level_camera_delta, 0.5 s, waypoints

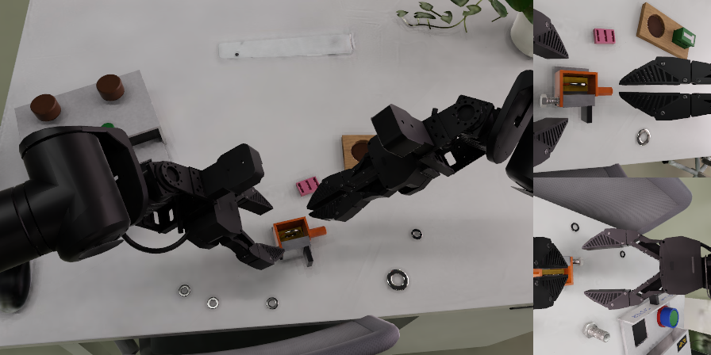R 81 638 284, -69 71 -17, -23 0 97, 8. L 7 685 266, 56 82 14, 24 0 -97, 70. Camera 767, 0 88 47, 100 0 0

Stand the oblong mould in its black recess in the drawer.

R500498500500500500501 L528538507500500500501
